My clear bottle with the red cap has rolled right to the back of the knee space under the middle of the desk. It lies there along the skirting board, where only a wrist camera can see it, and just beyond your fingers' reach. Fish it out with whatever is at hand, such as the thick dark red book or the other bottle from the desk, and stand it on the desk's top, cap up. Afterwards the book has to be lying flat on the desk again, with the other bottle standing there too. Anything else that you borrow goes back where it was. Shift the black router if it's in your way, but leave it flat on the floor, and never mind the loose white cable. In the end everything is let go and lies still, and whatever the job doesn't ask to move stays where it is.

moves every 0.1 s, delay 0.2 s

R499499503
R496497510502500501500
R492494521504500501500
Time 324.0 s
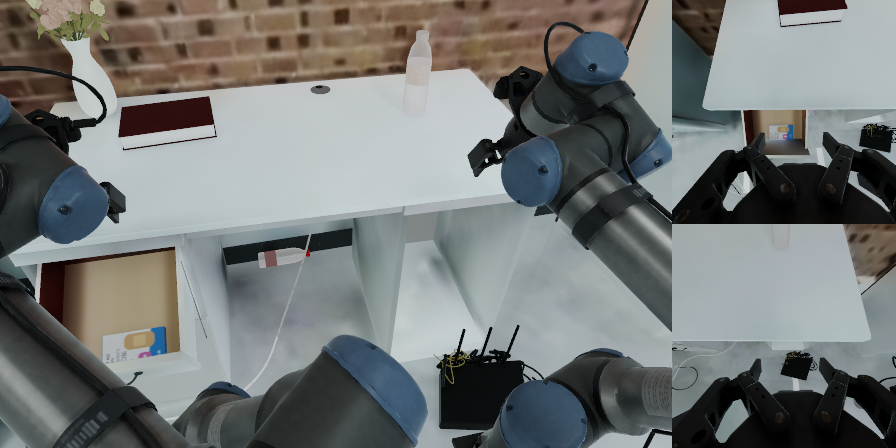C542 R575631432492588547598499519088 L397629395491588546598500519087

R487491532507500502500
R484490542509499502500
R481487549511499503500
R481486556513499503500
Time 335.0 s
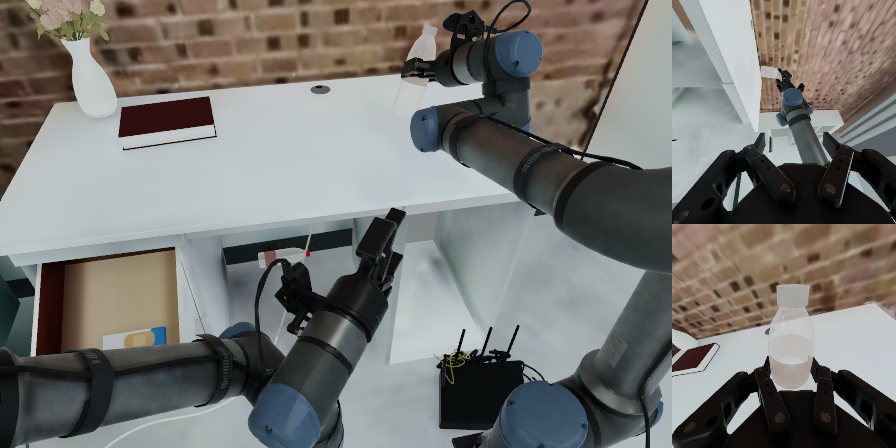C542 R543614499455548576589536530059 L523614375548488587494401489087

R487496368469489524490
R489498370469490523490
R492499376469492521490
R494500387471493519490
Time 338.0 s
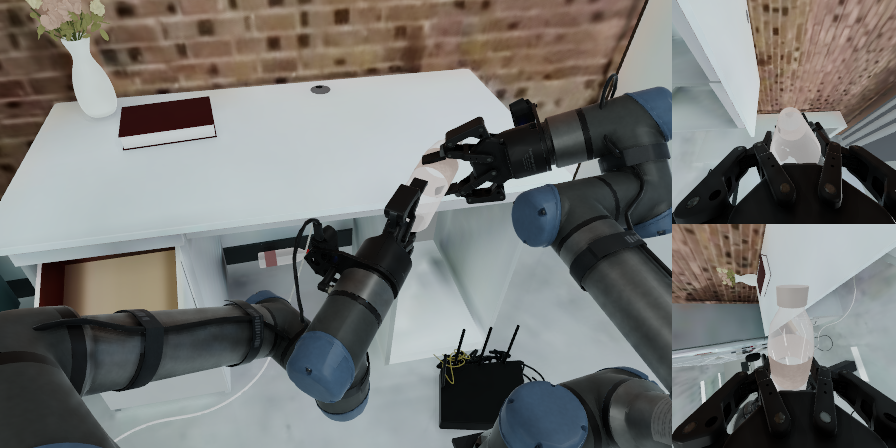C542 R535612401411543516542590489059 L532612390548488587494401489065

L500500500500499500460
L500500500500500500460
hold
hold
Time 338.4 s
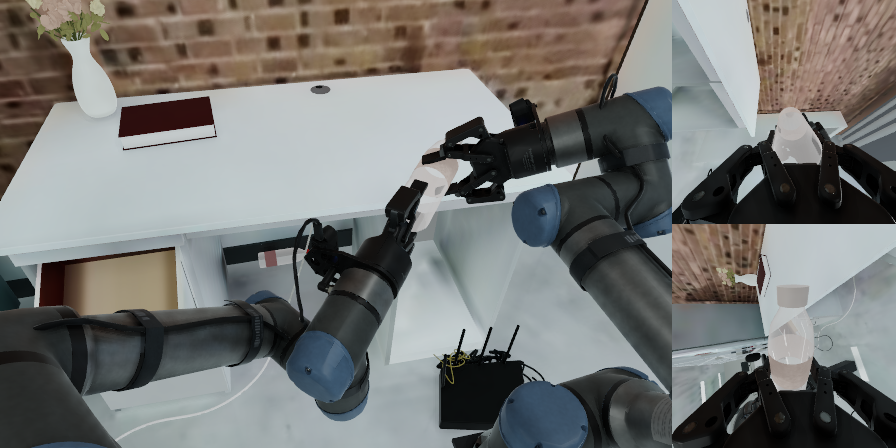C542 R535612401411543516542590489059 L532612390548488587494401489060

hold
R500500500500500500530
R500500500500500500530
R500500500500500500530
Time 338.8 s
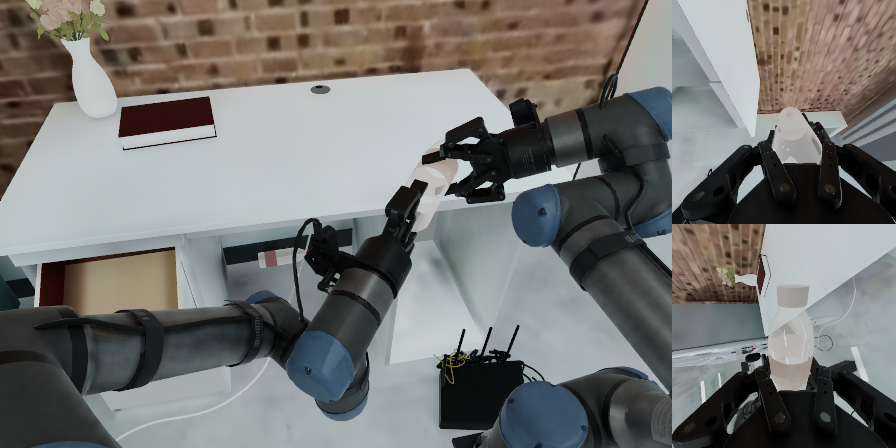C542 R535612401411543516542590489059 L532612390548488587494401489060

R500500500500500500522
R500500500500500500509
hold
hold
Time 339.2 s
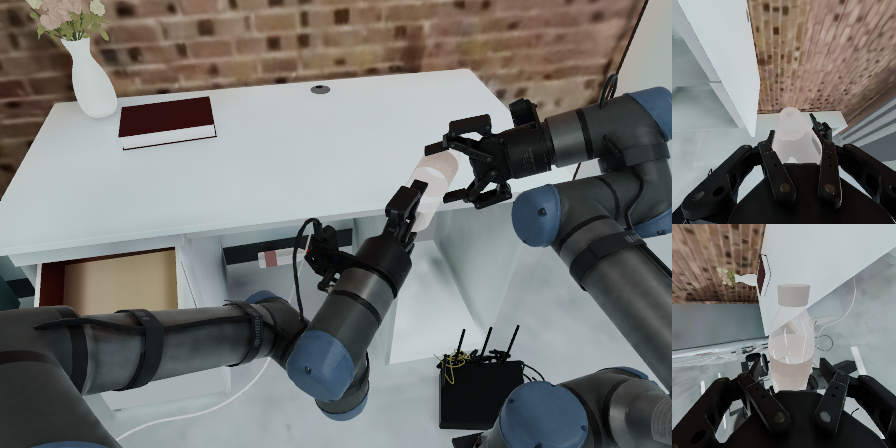C542 R535612401411543516542590489088 L532612390548488587494401489060

R512494501502505500500
R538482500508514499500
R560471496514524499500
R556472493514522498500
R530485494508513499500
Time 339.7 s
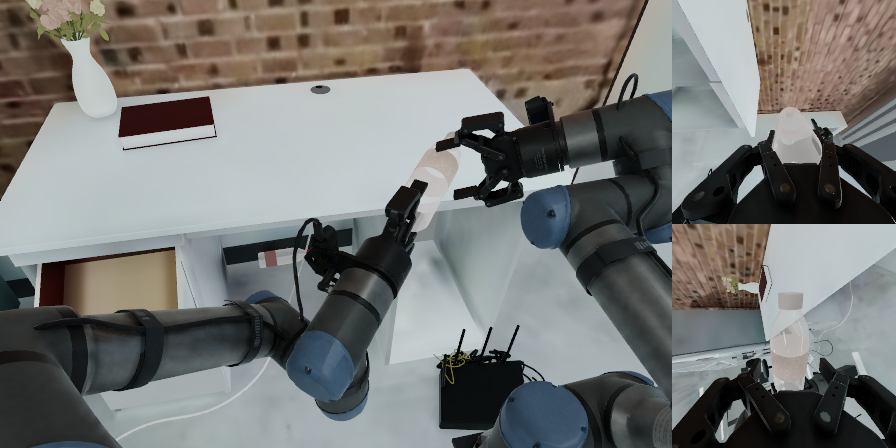C542 R542608401414543527541590490088 L532612390548488587494401489060

R509496498502503499500
hold
hold
hold
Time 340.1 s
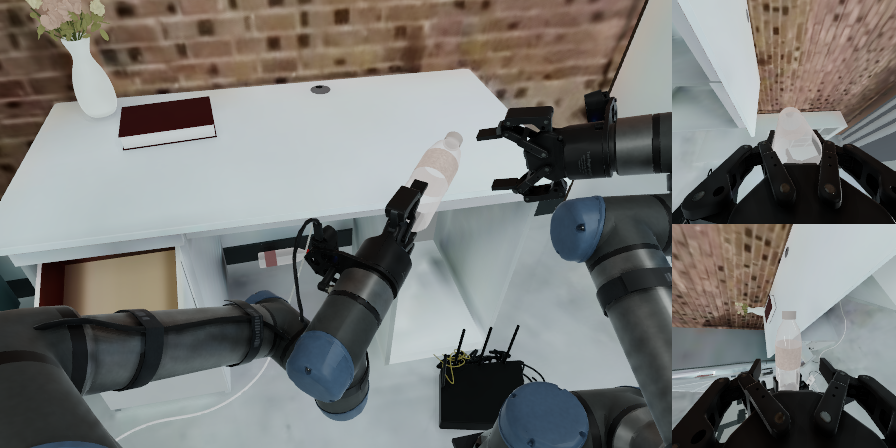C542 R553603399419540543541591492088 L532612390548488587494401489060

hold
L506522509495500504490
L518579527483498514490
L525658543467497527490
L517629532473497521490
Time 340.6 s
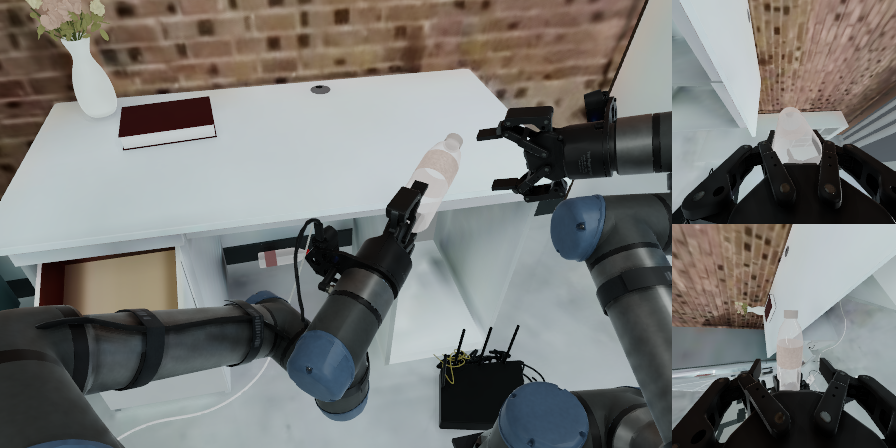C542 R553603399419540543541591492088 L533616392548492587497400493060

L504656522468496525490
L488670505465495527490
L488655503468496526490
L477620489475496520490
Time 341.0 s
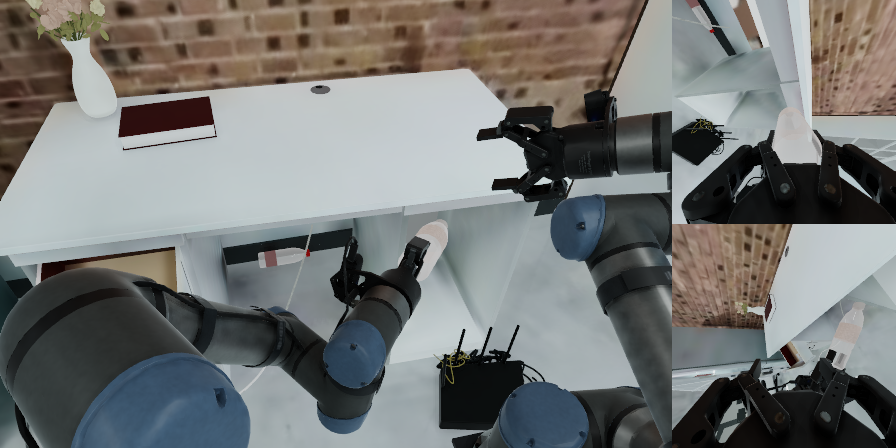C542 R553603399419540543541591492088 L538668402540538584525408530060

L481577488483497514490
L482568489485497512490
L495517498496499503490
hold
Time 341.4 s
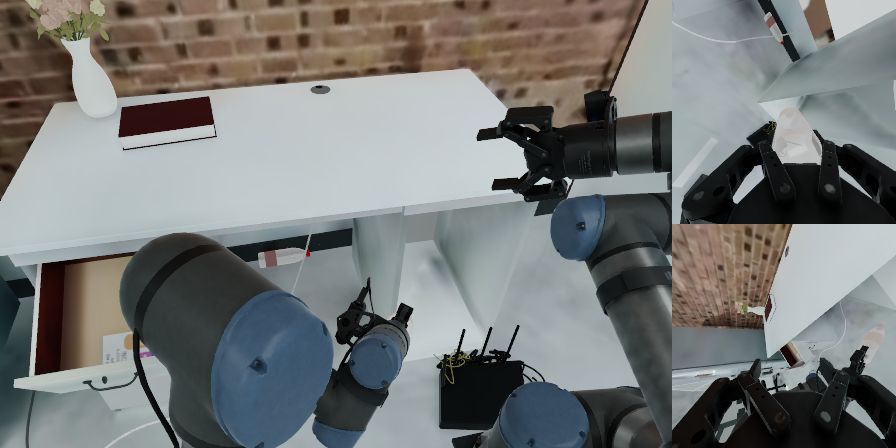C542 R553603399419540543541591492088 L531713399521571567545432558060

hold
hold
hold
L500503507500499501490
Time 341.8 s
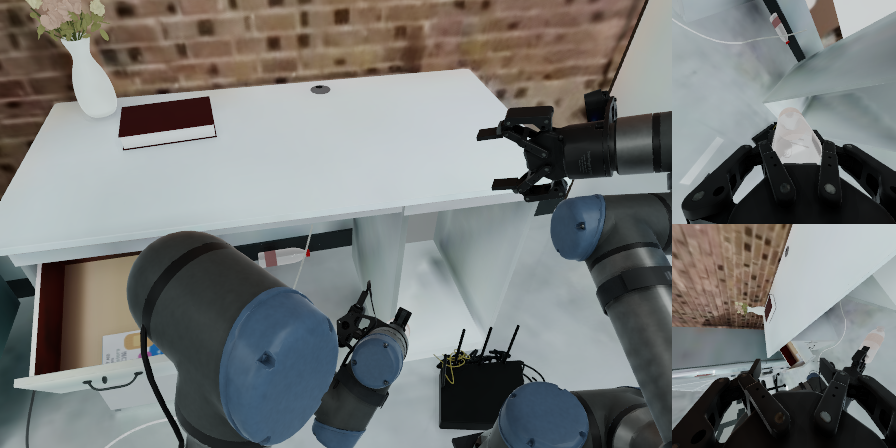C542 R553603399419540543541591492088 L530715399520573566545433559060

L499509526500496502490
L496520553500491505490
L491533580499486507490
L483545598499483508490
L472556609498481509490
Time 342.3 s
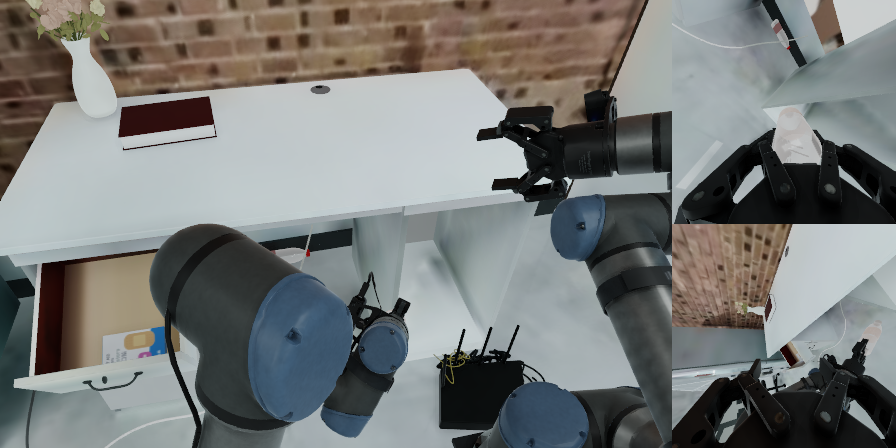C542 R553603399419540543541591492088 L530719411513573567543435562060

L460565612498480510490
L450572608498479511490
L442574598498480511490
L439572583498481510490
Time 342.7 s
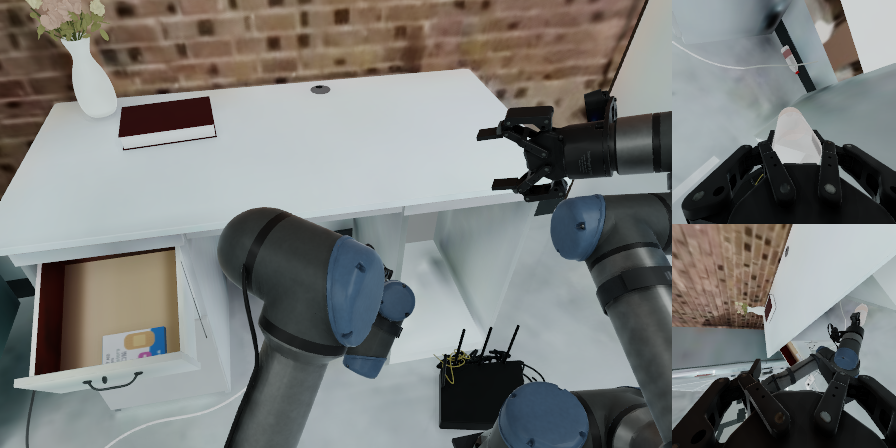C542 R553603399419540543541591492088 L522736444493575566536440571060

L442564566498484508490
L452552546498488506490
L468534527498493504490
L485515511499497502490
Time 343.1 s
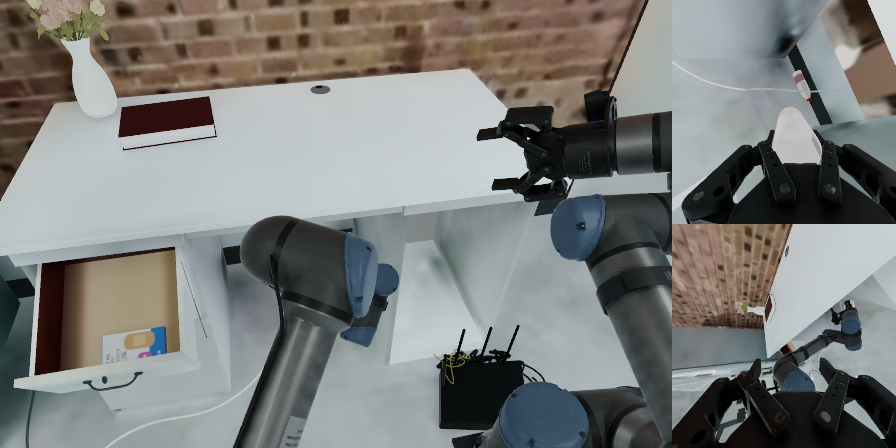C542 R553603399419540543541591492088 L501761476468573560525445580060

L496504503
hold
hold
hold
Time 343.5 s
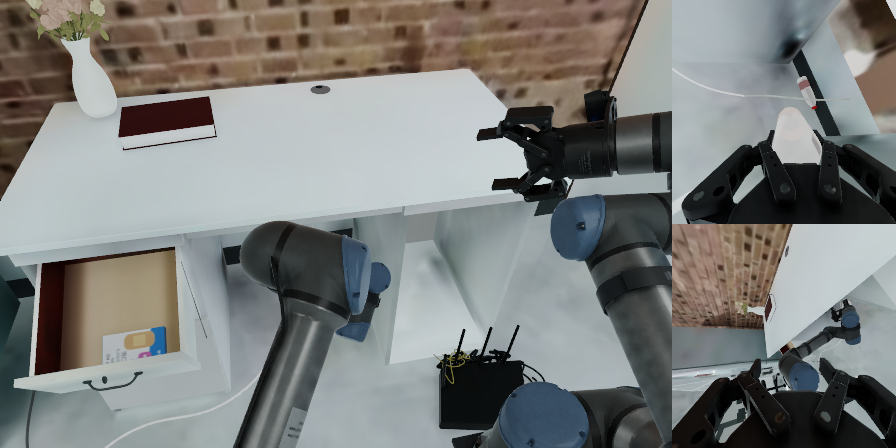C542 R553603399419540543541591492088 L494769483462573557522447582060

hold
L499501504
L497505516501498499490
L493510533502496497490
L487516550503494494490
L481519563503493493490
L474522571504492492490
L468522575504491491490
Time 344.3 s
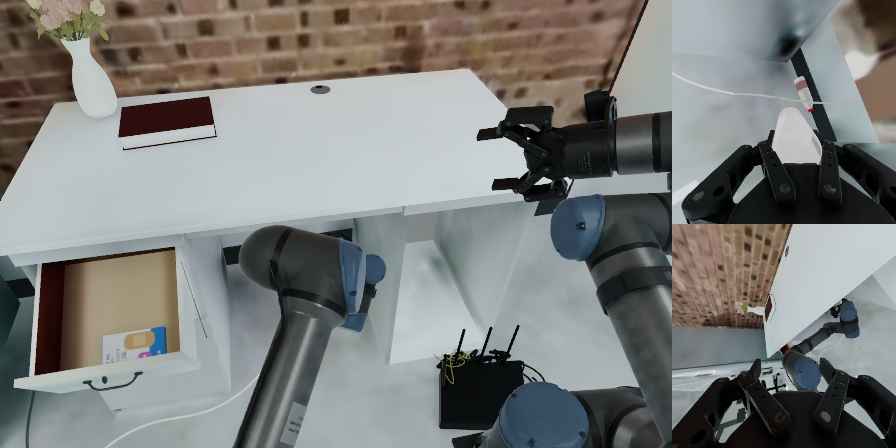C542 R553603399419540543541591492088 L491773496463573557515444581060

L461522574505491490490
L456520571505491491490
L452519565505491492490
L452517557505491492490
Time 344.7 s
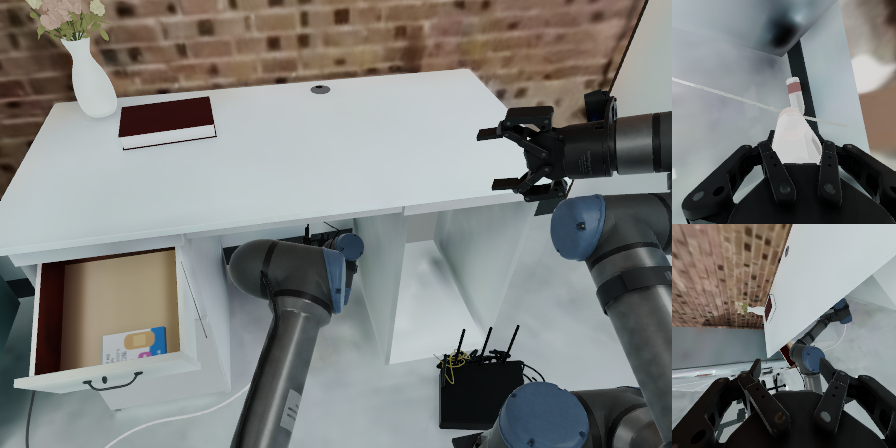C542 R553603399419540543541591492088 L479780523465574558500438579060

L454514547504492492490
L460511536504494494490
L468508526503496496490
L480505515502497497490
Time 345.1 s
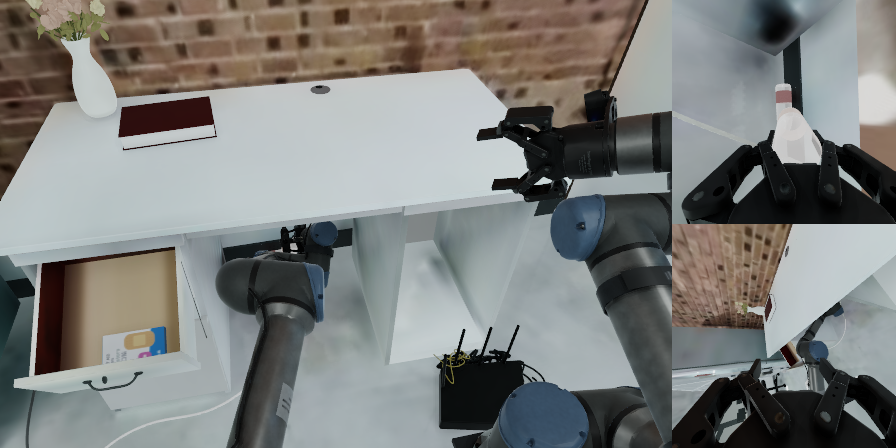C542 R553603399419540543541591492088 L462786543466574558486434574060

L491503507
L498501502
hold
hold
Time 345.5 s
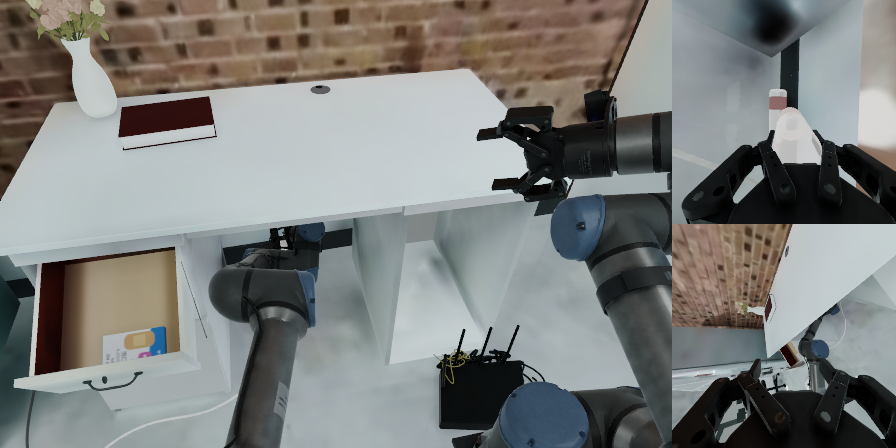C542 R553603399419540543541591492088 L456787548466573559481433572060

hold
L499500504
L499500507
L499506507
L500513502
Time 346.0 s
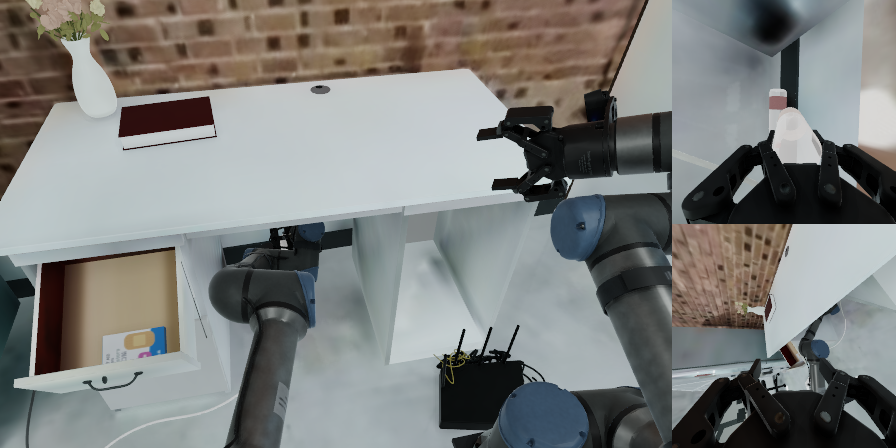C542 R553603399419540543541591492088 L456787549466573559481433572060

L500517500
L501511494
L502505490
L503503484
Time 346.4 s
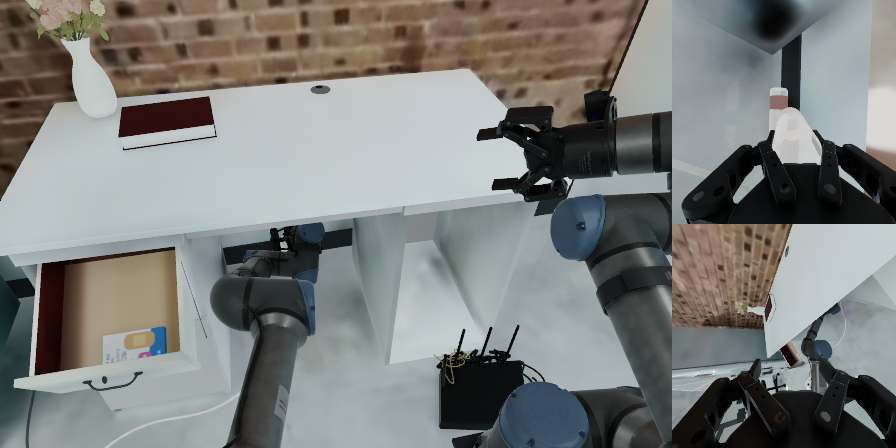C542 R553603399419540543541591492088 L455791550466573559481433572060

L504501484
L504502484
L505503484
L505504485
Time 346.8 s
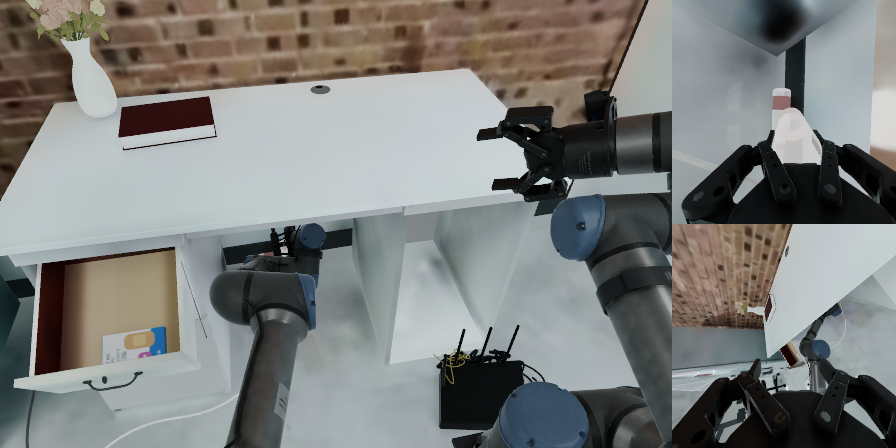C542 R553603399419540543541591492088 L456792546466573559480433572060

L505504484
L503497491
L501489497
L500483502
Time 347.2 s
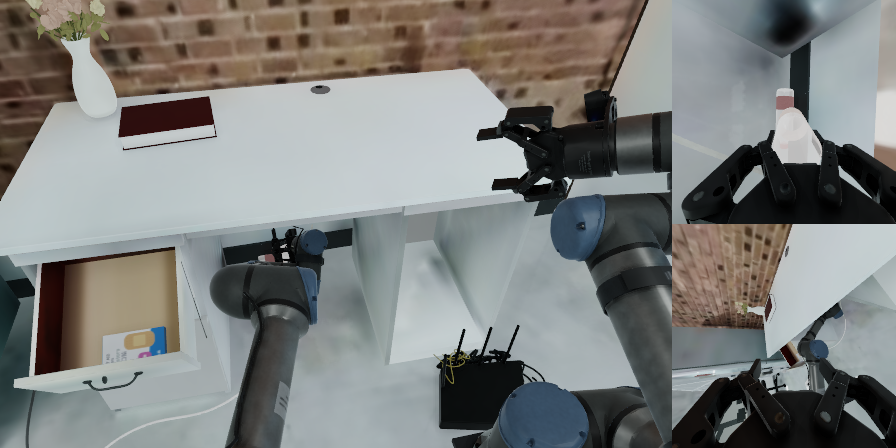C542 R553603399419540543541591492088 L457793540466573559481433572060

L499486507
L498492512
L497497516
L497501515
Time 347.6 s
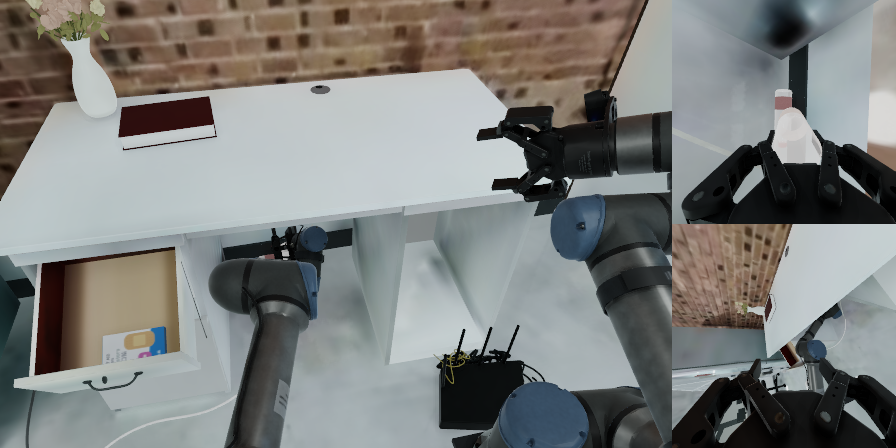C542 R553603399419540543541591492088 L457789541466574559481433572060

L497501513
L497502512
L497505511
L498506511
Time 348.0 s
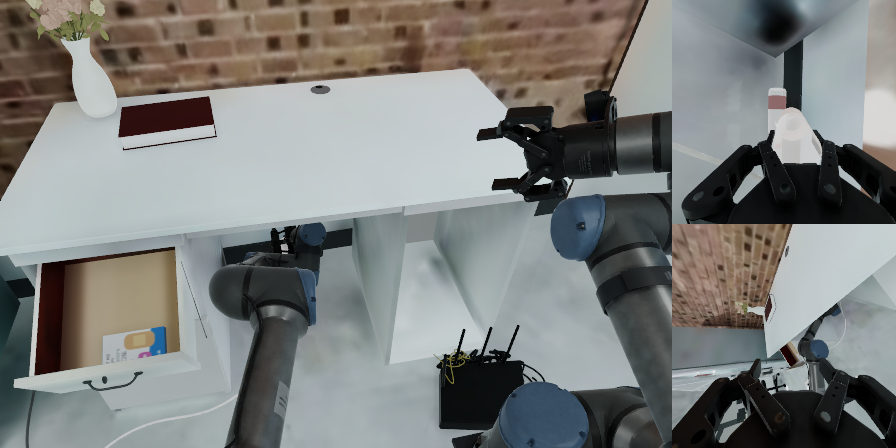C542 R553603399419540543541591492088 L456789546466573559481433572060

L498507511
L499510507
L499514503
L501510494
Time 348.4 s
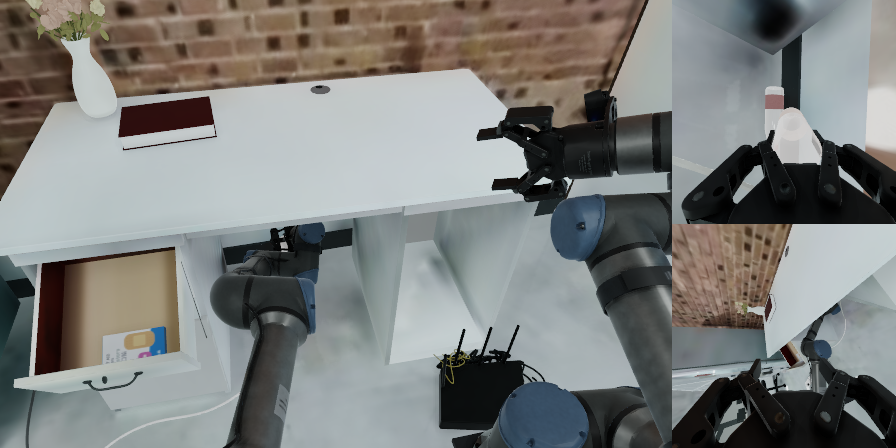C542 R553603399419540543541591492088 L455791550466573559481433572060

L502503490
L503497486
L504496486
L504496485
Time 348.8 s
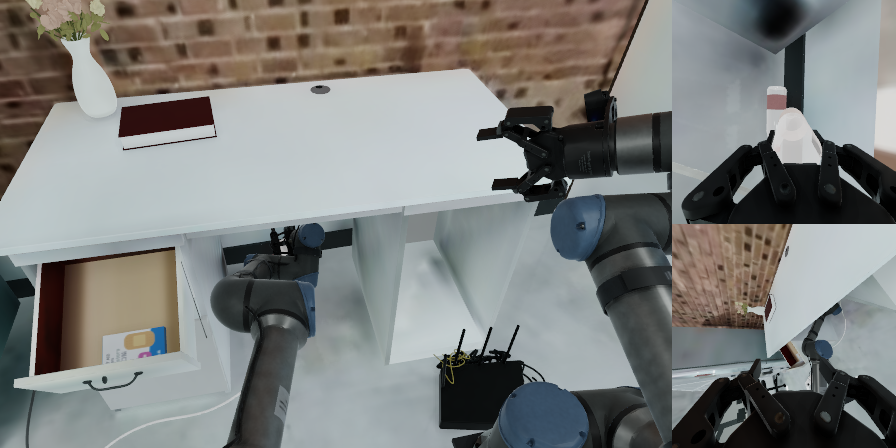C542 R553603399419540543541591492088 L455793548466573559480433572060

L504497485
L504497485
L505497485
L505498485
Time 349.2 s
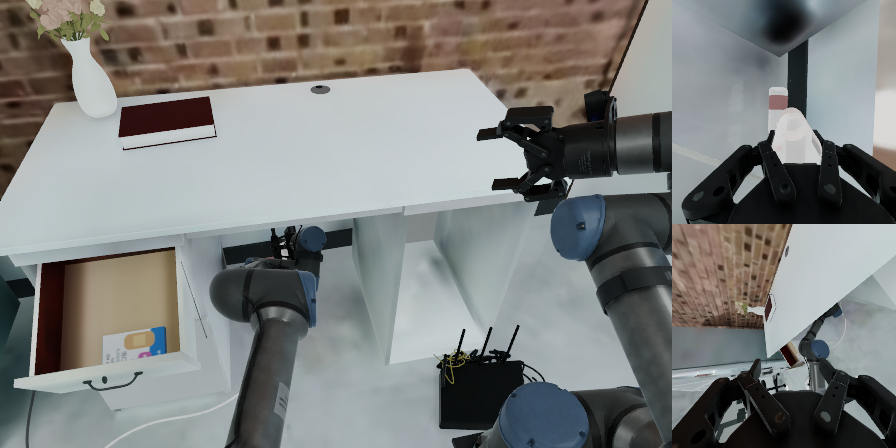C542 R553603399419540543541591492088 L456792543466573559480433572060

L505499485
L505500485
L505500485
L504501485
